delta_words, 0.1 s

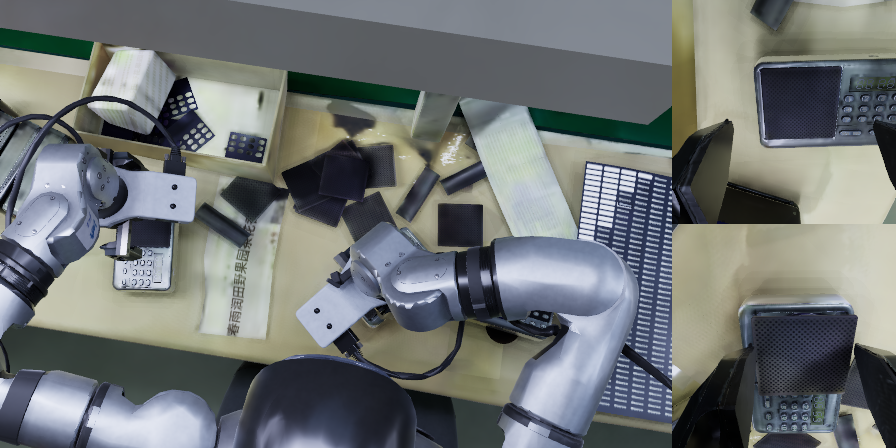R 36 883 86, -5 100 -5, -64 1 77, 54. L -223 866 167, 11 99 -2, -4 -2 -100, 79. Camera 935, 0 98 18, 100 0 0

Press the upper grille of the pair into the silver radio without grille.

R right 2 down 1 away 1 tipaway 1 close 10 L right 0 open 1
